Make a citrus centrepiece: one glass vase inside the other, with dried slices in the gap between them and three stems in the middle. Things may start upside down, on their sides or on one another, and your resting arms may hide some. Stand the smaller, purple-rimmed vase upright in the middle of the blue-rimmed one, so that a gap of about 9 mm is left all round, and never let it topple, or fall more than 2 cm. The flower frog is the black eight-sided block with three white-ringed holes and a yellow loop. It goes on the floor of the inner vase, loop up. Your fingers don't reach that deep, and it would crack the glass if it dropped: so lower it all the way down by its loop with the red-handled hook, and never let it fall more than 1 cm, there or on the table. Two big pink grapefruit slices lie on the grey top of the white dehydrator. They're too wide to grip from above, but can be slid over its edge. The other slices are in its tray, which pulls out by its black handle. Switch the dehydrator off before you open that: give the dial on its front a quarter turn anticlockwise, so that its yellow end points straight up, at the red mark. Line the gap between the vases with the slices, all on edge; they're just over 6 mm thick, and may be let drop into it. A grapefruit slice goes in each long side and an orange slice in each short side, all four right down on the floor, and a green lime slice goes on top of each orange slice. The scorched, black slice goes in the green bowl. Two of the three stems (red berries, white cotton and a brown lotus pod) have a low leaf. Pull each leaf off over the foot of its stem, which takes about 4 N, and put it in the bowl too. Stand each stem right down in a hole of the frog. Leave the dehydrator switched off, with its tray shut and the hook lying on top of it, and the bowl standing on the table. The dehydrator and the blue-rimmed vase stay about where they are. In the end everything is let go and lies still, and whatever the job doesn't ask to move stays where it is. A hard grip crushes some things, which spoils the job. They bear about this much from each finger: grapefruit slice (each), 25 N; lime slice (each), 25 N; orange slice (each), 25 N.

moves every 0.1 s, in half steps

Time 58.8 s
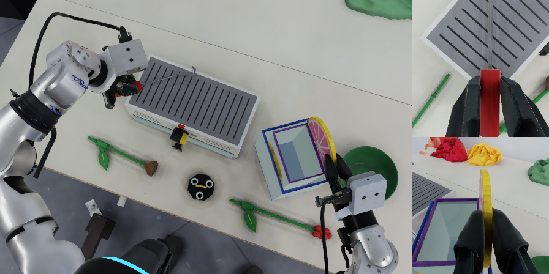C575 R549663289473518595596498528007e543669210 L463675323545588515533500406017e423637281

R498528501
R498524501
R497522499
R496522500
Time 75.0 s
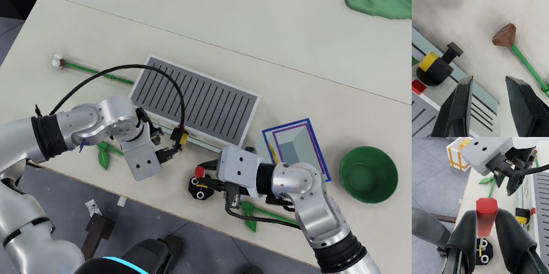C575 R493661279411543515515497599017e550644231 L468687297516599495408513464030e420636279

R500492500 L477520497504458518500
R503492501 L477522497506458517500
R503494501 L475522498507456516500
R501492502 L477520497507458516500
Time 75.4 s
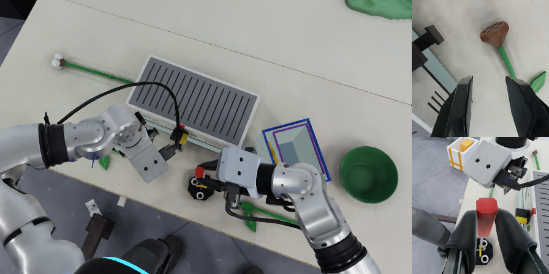C575 R493661279411543514515497599017e550643231 L464691296507600499420505441030e420637279

R501494502 L477520497509458516500
L477520497510460517500
L484512499508474512500
L486510502509478511500e515496509
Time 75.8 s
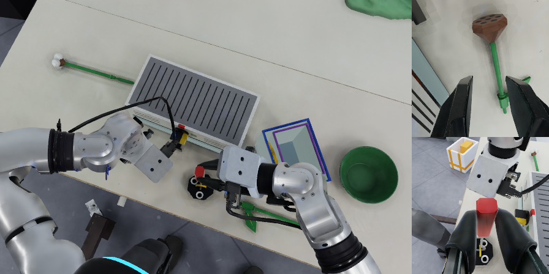C575 R493660279410542515515497599017e550643231 L460694295496600503437500423030e422639280

L486510502509478511500e515494509
L486514498508476512500
L489512496504486509500
L493506499507488506500
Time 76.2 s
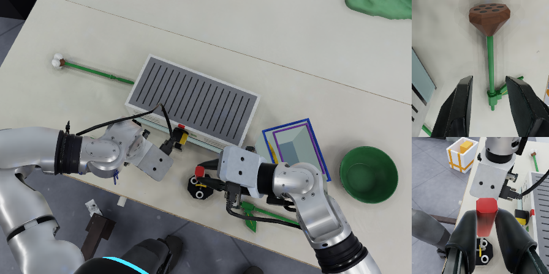C575 R493660279410542515515497599017e550643231 L457696295489599505447498415030e424639282

L493508499508486507500
L494510501509482509500
L492510502509484509500
L494504505507490506500
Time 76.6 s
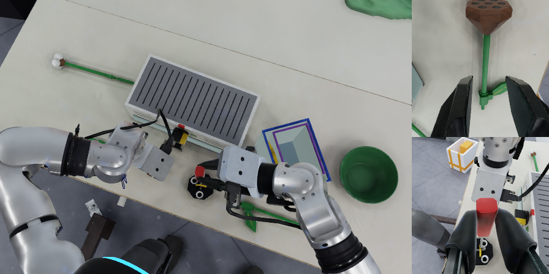C575 R493660279410542515515497599017e550643231 L455698294483598505457498410030e427640283

L498500505505496502500
L502500505
L504500505
L504498505
L504498505504504498500
